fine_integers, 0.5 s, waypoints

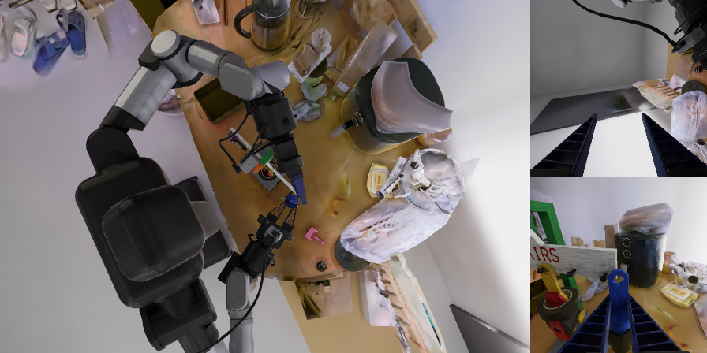R 356 -110 248, 85 52 -4, 52 -85 -2, 24. L 360 -94 519, -16 -95 -27, 5 27 -96, 64. Camera 281 -58 1347, 3 5 -100, 90 -44 1
35608,-10985,24833,-19550,-5322,-18656,2374,36028,-9422,51936,-2044,-24249,18303,6384

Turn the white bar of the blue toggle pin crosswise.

34796,-9665,24525,-19321,-5371,-18891,0,36020,-9428,51934,-2056,-24246,18297,6408
